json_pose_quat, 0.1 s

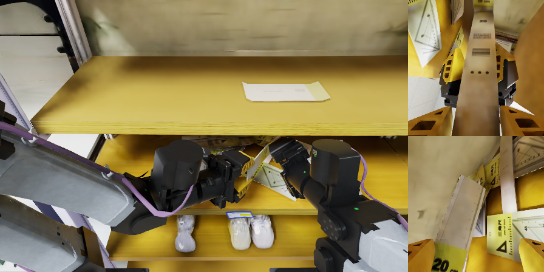R 252 -180 106, 92 17 -35, -24 -48 -84, 67. L 181 -82 137, 51 -83 -23, 32 -6 95, 35. Camera -155 6 526, 76 1 -65, 0 -100 -1
{"right": {"position": [0.252, -0.180, 0.106], "rotation": [0.344, -0.733, 0.374, -0.452], "gripper": 0.067}, "left": {"position": [0.181, -0.082, 0.137], "rotation": [0.614, 0.724, 0.301, 0.094], "gripper": 0.035}}

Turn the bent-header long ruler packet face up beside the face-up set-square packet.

{"right": {"position": [0.250, -0.162, 0.104], "rotation": [0.389, -0.677, 0.472, -0.408]}, "left": {"position": [0.189, -0.063, 0.120], "rotation": [0.583, 0.706, 0.397, 0.069], "gripper": 0.024}}
